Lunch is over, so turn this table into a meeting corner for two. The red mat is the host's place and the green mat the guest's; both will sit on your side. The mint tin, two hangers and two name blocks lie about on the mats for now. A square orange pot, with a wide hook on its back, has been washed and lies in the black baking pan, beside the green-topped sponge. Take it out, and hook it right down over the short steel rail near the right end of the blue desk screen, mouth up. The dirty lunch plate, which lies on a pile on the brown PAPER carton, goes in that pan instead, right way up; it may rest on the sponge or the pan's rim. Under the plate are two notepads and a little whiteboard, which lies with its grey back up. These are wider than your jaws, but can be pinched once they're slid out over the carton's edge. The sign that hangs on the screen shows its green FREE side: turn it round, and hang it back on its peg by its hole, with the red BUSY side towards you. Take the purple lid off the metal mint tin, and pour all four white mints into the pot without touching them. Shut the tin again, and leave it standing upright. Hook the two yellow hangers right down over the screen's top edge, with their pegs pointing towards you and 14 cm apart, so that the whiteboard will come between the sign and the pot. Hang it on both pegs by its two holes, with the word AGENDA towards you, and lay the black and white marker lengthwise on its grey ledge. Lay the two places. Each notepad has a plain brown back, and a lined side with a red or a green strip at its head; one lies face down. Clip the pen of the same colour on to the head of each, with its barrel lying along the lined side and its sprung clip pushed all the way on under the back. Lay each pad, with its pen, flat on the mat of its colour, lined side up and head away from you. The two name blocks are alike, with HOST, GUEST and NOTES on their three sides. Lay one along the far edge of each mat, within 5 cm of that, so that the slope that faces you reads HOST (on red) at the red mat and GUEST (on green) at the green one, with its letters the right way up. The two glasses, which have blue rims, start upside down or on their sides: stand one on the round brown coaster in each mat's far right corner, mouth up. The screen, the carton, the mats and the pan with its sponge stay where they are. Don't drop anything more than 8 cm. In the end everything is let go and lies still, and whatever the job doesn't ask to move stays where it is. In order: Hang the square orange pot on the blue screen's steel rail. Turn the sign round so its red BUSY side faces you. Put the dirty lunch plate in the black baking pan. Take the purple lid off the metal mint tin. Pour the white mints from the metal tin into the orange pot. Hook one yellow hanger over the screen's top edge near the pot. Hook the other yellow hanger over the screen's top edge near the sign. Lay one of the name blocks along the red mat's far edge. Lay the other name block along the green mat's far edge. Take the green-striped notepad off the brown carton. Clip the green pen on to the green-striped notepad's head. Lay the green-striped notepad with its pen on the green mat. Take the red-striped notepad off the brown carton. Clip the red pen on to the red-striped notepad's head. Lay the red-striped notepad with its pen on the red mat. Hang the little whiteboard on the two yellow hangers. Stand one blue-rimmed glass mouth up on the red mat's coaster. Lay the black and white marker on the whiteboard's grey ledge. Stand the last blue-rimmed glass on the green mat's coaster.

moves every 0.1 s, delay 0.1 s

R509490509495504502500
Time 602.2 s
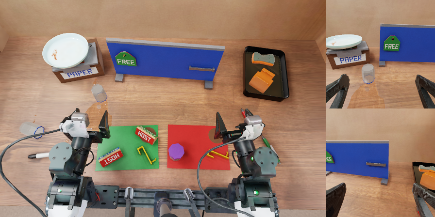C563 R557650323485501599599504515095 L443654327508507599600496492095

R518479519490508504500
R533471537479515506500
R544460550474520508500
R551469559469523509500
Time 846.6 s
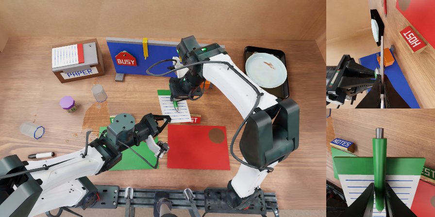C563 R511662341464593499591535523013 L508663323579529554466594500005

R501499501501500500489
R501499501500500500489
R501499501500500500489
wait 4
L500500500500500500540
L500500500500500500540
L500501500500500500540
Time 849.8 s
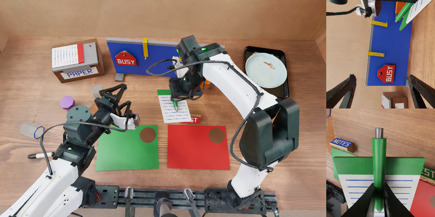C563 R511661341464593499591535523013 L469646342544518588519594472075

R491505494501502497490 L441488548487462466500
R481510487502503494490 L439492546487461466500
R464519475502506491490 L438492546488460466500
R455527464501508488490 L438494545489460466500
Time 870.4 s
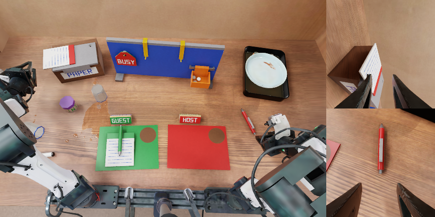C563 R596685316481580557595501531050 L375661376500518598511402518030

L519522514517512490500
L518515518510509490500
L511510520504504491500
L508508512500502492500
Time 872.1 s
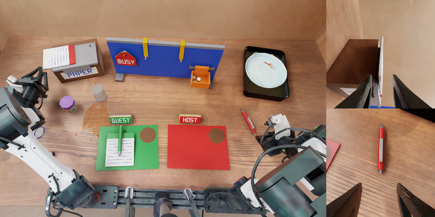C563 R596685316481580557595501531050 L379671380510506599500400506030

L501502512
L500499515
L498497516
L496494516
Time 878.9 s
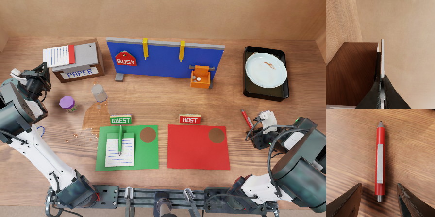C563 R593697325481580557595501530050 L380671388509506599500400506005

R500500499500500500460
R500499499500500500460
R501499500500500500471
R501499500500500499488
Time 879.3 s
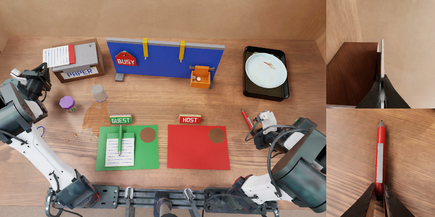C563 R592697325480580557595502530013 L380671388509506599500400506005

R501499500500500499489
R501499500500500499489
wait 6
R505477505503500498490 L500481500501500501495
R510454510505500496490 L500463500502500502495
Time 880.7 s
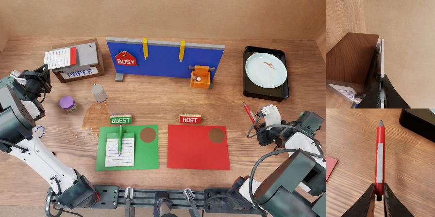C563 R590680328487575565592485536013 L386668380511520597493402520005

R456464533533476477490 L558466468487507500495
R452468529530476478490 L559469471486507500495
R454474528527477478490 L556463478487506501495
R455478529526477478490 L552458484488505502495
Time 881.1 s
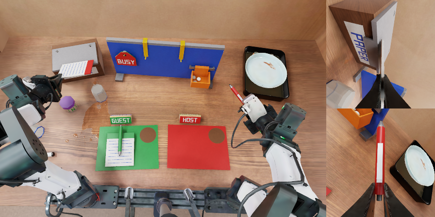C563 R575667341484549586569443545013 L409663366523542588488412545005

R457478528527478477490 L553460487486503501495
R457480528527478476490 L552459491485502499495
R455471531530477474490 L553458496485502498495
R453462534533476473490 L553460499484501496495
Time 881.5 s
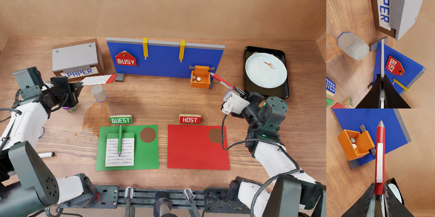C563 R561656352471522593538413532013 L432660355535564569491430570005

R453459535534476472490 L556467504480500495495
R451454536536475471490 L558472509477499494495
R450458533537475471490 L560473516476500492495
R449461530537474470490 L562476519475500490495
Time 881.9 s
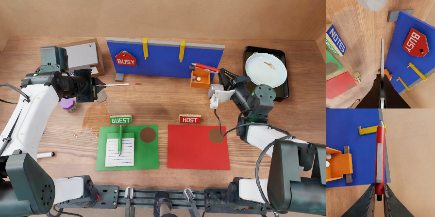C563 R548645364453501588505400504013 L455655350545580540495457590005

R448470522532478474490 L550476523482498492495
R445476513528481479490 L538478526487496494495
R451496499517488486490 L520482521494495496495
R460513491507495492490 L510486517499495497495
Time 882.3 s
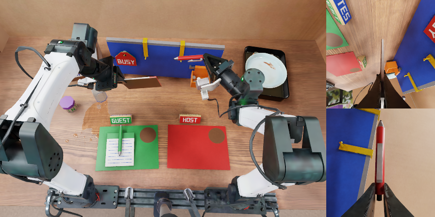C563 R532639370436493576483404477013 L470652353549584522496477597005

R469515489502498497490 L504487512501495498495
R475518490 L503487511502496498495
R480514492 L503488511503497498495
R482513493 L504489511503498498495
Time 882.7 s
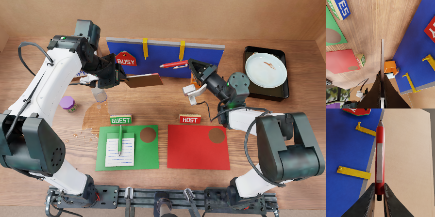C563 R522642365433493573482405474013 L470651354549584522494479597005

R488510497498503501490 L502491508502498499495
R493508500498503501490 L501495506
R498506502 L500498504
R499505502 L500499503
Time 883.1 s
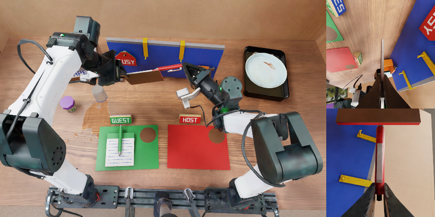C563 R519643364434494575481405475013 L470649356549584523492478597005

R498505501 L500499502
R498504501 L500498502
R497505500 L500498502
R498504501 L499498502
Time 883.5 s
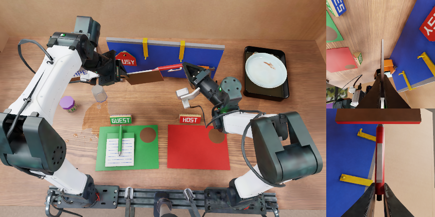C563 R519643364435493575481405475013 L470649356549584524492478597005

R498504500
hold
hold
hold
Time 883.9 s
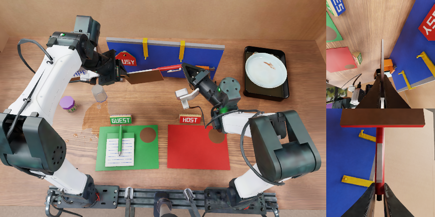C563 R518644364435494575481405476013 L470649356550584524492477597005

hold
R498496497501499501490
R497493493
R495494491502500500490
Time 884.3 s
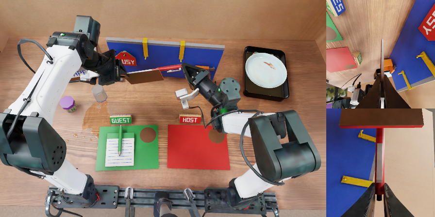C563 R518645364434494575482405476013 L470649356550584524492477597005

R495494490
R496491492
R498489493504501500490
R499490495503501500490
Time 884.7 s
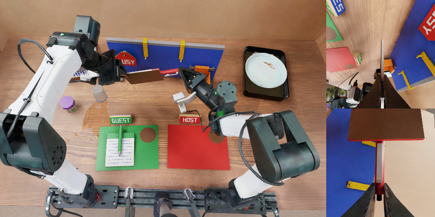C563 R516647362434496575482404478013 L470649356550584524492477597005

R499493495503501499490
R499493496
R499492496503499499490
R499491496503499499490
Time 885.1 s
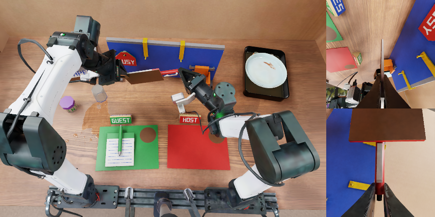C563 R516648361435496576481404479013 L470649356550584524492477597005

R499491496503499499490
R499490496503499499490
R499490496503499499490
R499491496503499499490
R499494497
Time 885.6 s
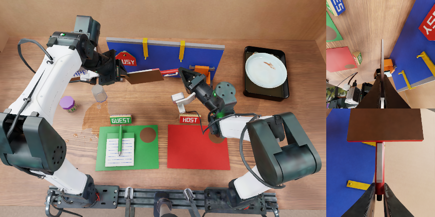C563 R516646361435495576481404478013 L470649356550583524492477597005

R499498499
hold
hold
R495498504501499501490
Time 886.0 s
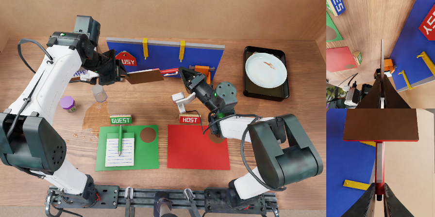C563 R516645361435495576480405477013 L470649356550583524492477597005

R490495508502499501490
R487496508
R486497508
R488499508
R488499508
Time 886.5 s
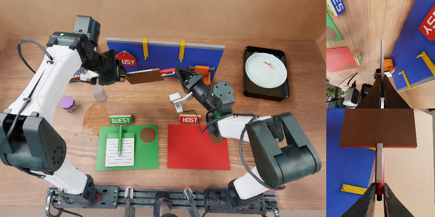C563 R512645360434494575481405476013 L470649356550583524492477597005

R488499508
R487498507
R485498507
R485498507 L502499499
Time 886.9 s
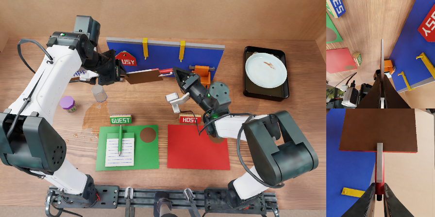C563 R510646361435495576480405476013 L470649356549584524491477597005

R484499506 L502499499
R483499506 L504499499
R482499505 L504499499
R483499505 L504499499
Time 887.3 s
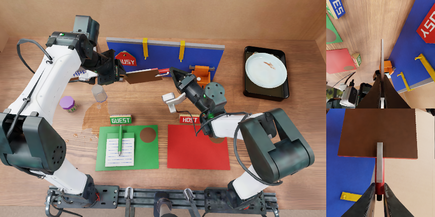C563 R507646361436494576480405476013 L469649357548584525491477597005

R484500505 L503499498
R484500505 L503500499
R487500506 L502500499
R490501504 L502500499
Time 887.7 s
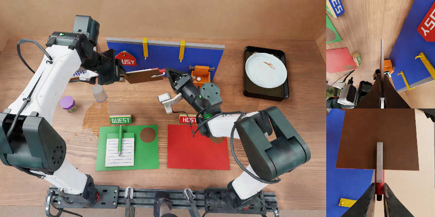C563 R504647361435494576480405476013 L470649356549584524492477597005

R492502502500500501490
R492504500
R493506499
R494506500
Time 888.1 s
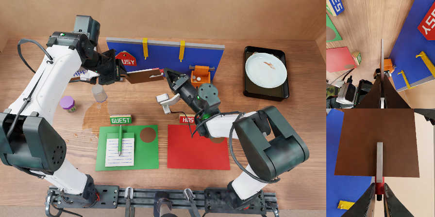C563 R503647360436494576480405475013 L470649356550583524492477597005

R495506500
R494506500
R494506499
R494506500
R494506500
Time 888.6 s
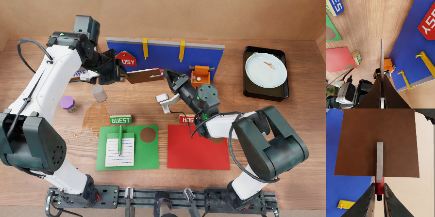C563 R503647360436493577480405475013 L470649356550583524492477597005

R495506499
R495505499
R496504499
R497503500
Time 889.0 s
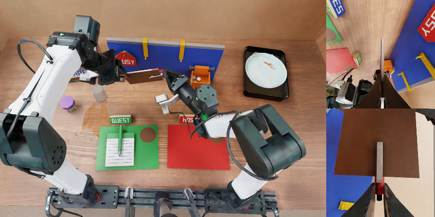C563 R502647360436493577480405475013 L470649356548584524491477597005

R498502500
R498502500 L502499500
R498501500 L502499500
R498501500 L502499500
R498501500 L502499500
L502499500
L502499500
L502499500
L502499499
R499499499499499499540 L502499499
R499499499499499499540 L502499499
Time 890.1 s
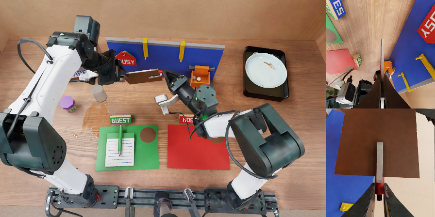C563 R501649360435495576480405477025 L470649356549584524492477597005

R501497500501500500531
R501492500503500501506 L498501500
R501492499 L498502500
R501493500 L497502500500499503495
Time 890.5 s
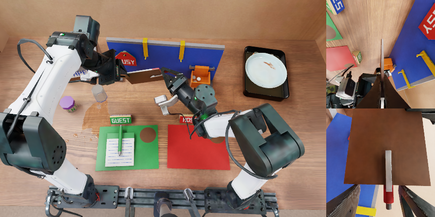C563 R502650360435496576480405478055 L471649356551583524492477597005

R501494500 L498502500500499503495
R501494500 L498502500500499503495
R501494500 L497501500
R501495500 L498501500
R510498494501500500500 L498501500
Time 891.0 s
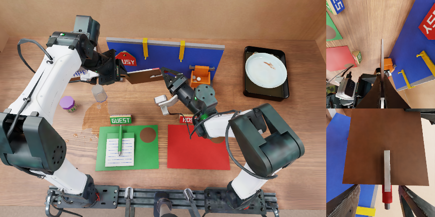C563 R501649360435496576480405478055 L471649356550583524492477597005

R519501488500501499500 L498501500
R525503481 L497501500
R528505478498502499500 L495501501
R533507480488505504500 L494501501
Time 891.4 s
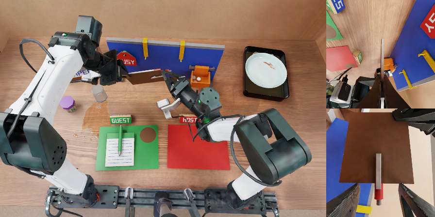C563 R503648354431495572481405475055 L472649356550583523492478597005

R539508481477507508500 L494501501
R536497491468509516500 L494501501
R529486502465510523500 L496500501
R526488506461513526500 L497500500
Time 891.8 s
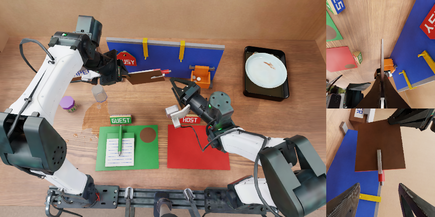C563 R511648347431509572490401502055 L471649356549584523492477597005

R525489509458514527500 L498500500
R525488507458517528500
R525488507459518528500
R524490507459520528500
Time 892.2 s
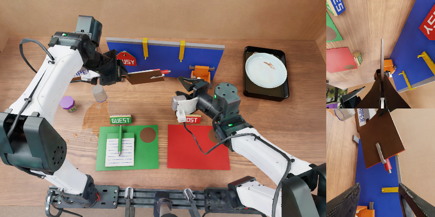C563 R515647345434527571514413546055 L471649356549584524492477597005

R524491507459522528500
R524492506459524527500
R524492506459525527500
R524496508459527526500
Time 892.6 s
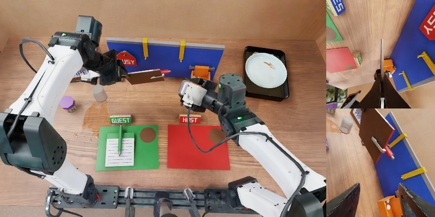C563 R519647344438542566543448574055 L471649356549584524492477597005

R523501508458529524500
R522502508458530523500
R522502508459531522500
R523501508460532522500
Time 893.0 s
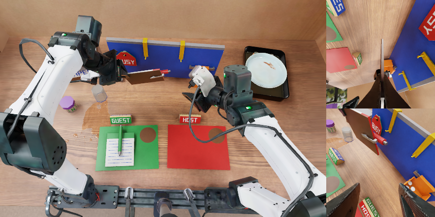C563 R524646343441556558567494574055 L471649356549584524492477597005

R523501507460533521500
R522501506460534520500 L508505493509501504495
R522502506461535519500 L516510487517502508495
R522501506461536517500 L532513478527504513495
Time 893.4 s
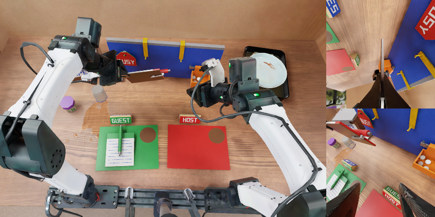C563 R528646342442566549581537546055 L472650356547582533493466594005

R523502506461537516500 L545515475533506515495
R522502506462537515500 L547519474536505517495
R523503506462538514500 L542523475537503520495
R522503505462538513500 L539529479537501522495
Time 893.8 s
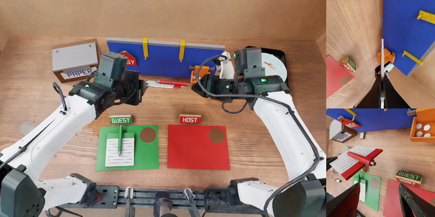C563 R532645341444573538579561500055 L493651347548562562509426567005

R522504505462539512500 L536532482538499525495
R522504505463539511500 L533529483539498526495
R523504504462539510500 L530528484539497527495
R523504504462540509500 L521527487531496525495
